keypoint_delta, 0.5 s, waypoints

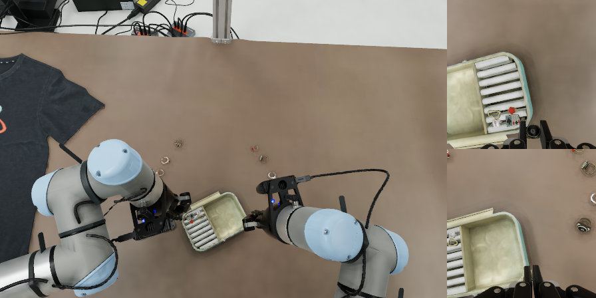R 102 757 153, -26 92 29, 95 18 27, 6. L -100 771 150, 24 96 -12, -94 21 -26, 18. Camera 844, 2 92 40, 100 -3 0

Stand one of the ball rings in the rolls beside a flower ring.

R488510473496483539485478540 L513513524530476445493489448
